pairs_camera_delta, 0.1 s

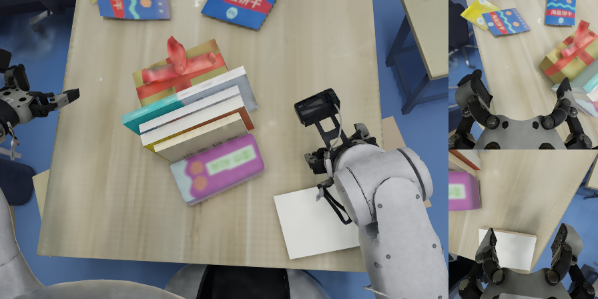R 210 -5 712, 3 -22 98, 91 -41 -12, 104. L -346 -137 751, 43 -61 67, 90 31 -30, 121. Camera 842, -21 -24 -95

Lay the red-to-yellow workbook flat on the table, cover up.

R: position x=-12 y=+11 z=+12 rotation rx=-3.1 ry=+0.4 rz=-1.6 grip=-1
